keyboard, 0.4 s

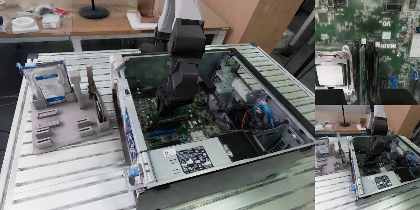R 64 458 398, 5 100 -3, 30 -4 -95, 14. Camera 512, 9 72 69, 99 -12 0

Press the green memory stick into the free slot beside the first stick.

> d3 r25 w1 e3 x1
